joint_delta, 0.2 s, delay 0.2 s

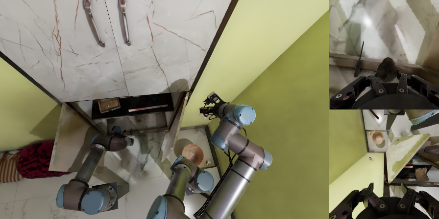R joints 46 -126 110 -95 -70 -41, 380 -366 613, 49 1 -87, -2 100 0, 87. L joints 73 33 41 -169 -84 -26, 607 293 -506, 12 7 -99, -17 98 5, 62. Camera 75 6 1399, 38 -14 -92, -16 -98 9

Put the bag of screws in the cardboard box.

R500500500500500500501 L463304782487567428490
